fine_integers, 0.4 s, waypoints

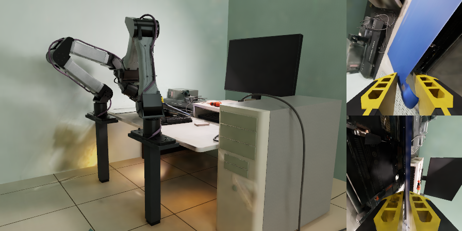R 208 29 88, 90 -9 -42, 42 -5 91, 6. L 217 205 91, 63 -19 -75, -74 -43 -51, 30. Camera -510 -1056 278, 58 79 -19, 81 -59 0
20813,2895,8805,15881,14245,9148,630,21668,20530,9148,-22959,15453,-9925,3037

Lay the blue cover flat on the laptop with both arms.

20759,2517,8487,15309,13211,9560,0,22125,19790,8306,-22186,16242,-10046,2591
